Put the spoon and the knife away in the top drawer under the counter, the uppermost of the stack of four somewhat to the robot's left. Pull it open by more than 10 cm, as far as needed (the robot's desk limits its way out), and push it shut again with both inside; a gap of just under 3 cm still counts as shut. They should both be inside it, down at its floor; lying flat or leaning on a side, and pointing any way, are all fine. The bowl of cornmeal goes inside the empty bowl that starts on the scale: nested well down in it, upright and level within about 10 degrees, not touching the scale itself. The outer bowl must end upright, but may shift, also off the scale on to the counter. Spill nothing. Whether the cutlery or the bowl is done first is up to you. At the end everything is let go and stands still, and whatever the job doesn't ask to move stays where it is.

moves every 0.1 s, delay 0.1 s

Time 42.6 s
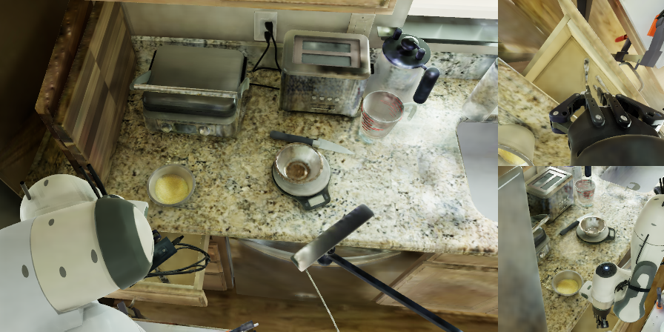C559 R429768338500600501422501437022e448608282

R518464512499514498505
R526466521501521498505
R534466529502525498509
R536464531502527498505
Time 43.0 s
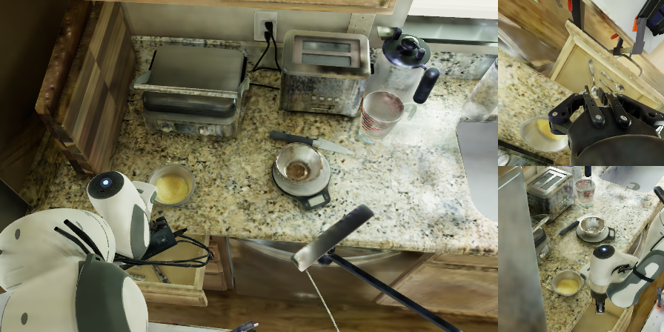C559 R437753344503600501409503458027e450605263

R538463533502528498509
R538464532502528498505
R538468532502528498509
R539469533502529498500
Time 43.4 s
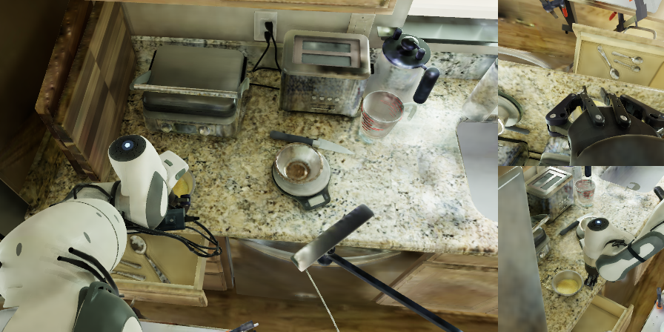C559 R452738358505600504400505499037e450605259

R540475534502529498508
R539479536501528498505
R541485537501528499506
R542486538501528499500
